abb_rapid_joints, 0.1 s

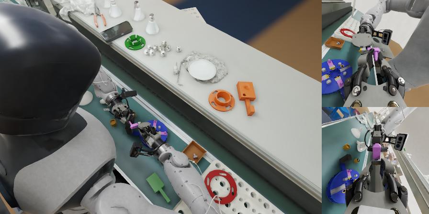R joints -16 -29 -22 -113 -95 17 -30, 282 -5 261, 10 99 -3, 49 -3 87, 21. L joints 160 63 -107 -103 23 -37 68, 253 34 279, -20 -98 0, -85 17 51, 10. Camera 64 -334 1065, 38 35 -85, 68 -74 0
T_ROB_R: MoveAbsJ [-16.3,-29.3,-21.8,-113.3,-95.0,17.0,-30.0], vmax, fine, tool0;
T_ROB_R: g_MoveTo 20.7;
T_ROB_L: MoveAbsJ [160.3,62.6,-107.2,-102.9,23.0,-37.4,68.2], vmax, fine, tool0;
T_ROB_L: g_MoveTo 9.8;

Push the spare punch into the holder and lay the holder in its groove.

T_ROB_R: MoveAbsJ [-16.2,-29.0,-21.9,-114.9,-95.5,17.1,-29.9], vmax, fine, tool0;
T_ROB_R: g_MoveTo 0.0;
T_ROB_L: MoveAbsJ [160.1,62.4,-107.0,-102.7,22.7,-37.2,68.1], vmax, fine, tool0;
T_ROB_L: g_MoveTo 0.0;
